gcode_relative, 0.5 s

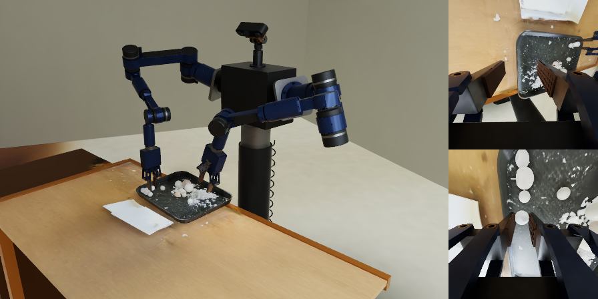R 402 -213 73, 1 0 -100, -100 -1 -1, 20. L 358 117 183, 1 -39 -92, 1 -92 39, 49. Base. Camera 1228 1229 846, -62 -71 -34, -75 66 0

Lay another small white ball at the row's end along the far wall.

T1 G91 G1 X-0.5 Y-0.2 Z-16.4 A0.0 B0.0 C0.0 S13.2
T2 G91 G1 X0.0 Y0.0 Z0.0 A0.0 B0.0 C0.0 S50.2
